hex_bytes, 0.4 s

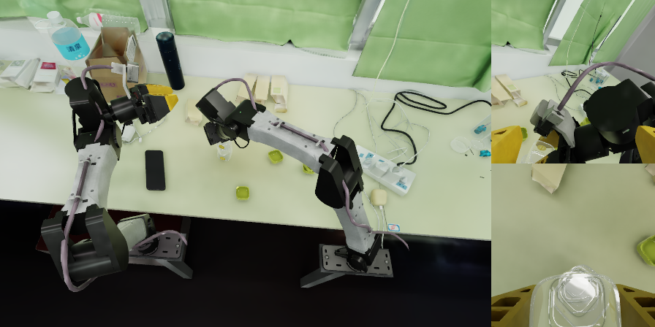R -61 705 497, -22 83 51, 91 -2 42, 48. L -175 518 471, 90 0 43, 37 -52 -77, 78. Camera 852, 2 88 48, 100 -2 0

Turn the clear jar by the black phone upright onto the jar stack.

7DF8018237FC7F87FE9BC8008008008008008002A8
